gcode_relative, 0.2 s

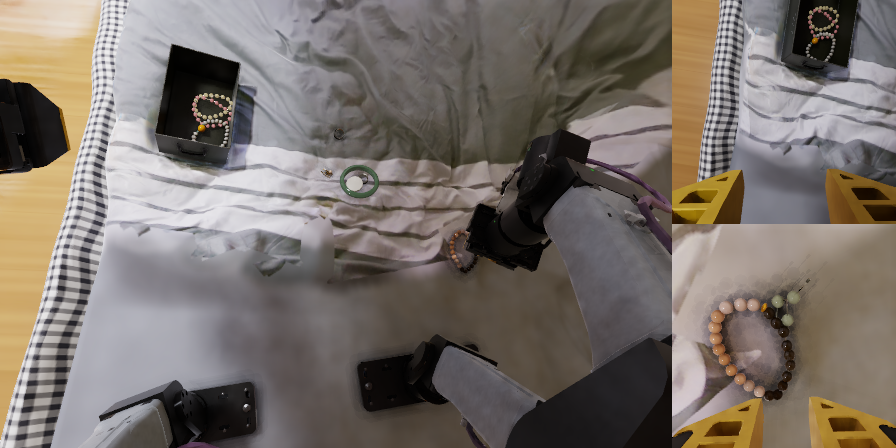R 176 -313 61, 1 -15 -99, -57 -81 12, 19. L 277 218 318, 50 -1 -87, -1 -100 1, 39. Camera 72 -4 591, 32 -12 -94, -15 -99 8

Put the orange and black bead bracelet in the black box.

T1 G91 G1 X-6.6 Y2.8 Z-5.4 A-0.4 B0.2 C-7.4 S18.1
T2 G91 G1 X0.0 Y0.0 Z0.0 A0.0 B0.0 C0.0 S37.7
